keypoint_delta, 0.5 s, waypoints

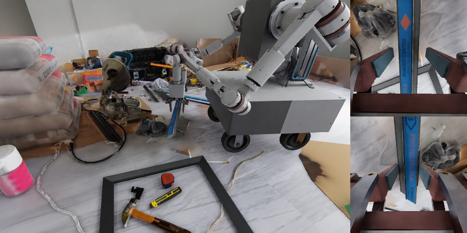R 32 472 1102, 0 100 -7, -99 0 11, 42. L 13 473 916, 2 98 21, 99 0 -11, 66. Camera 733, 0 49 87, 100 0 0

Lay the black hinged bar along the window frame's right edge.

R500497500458500505542500495 L501500503497501500506501500
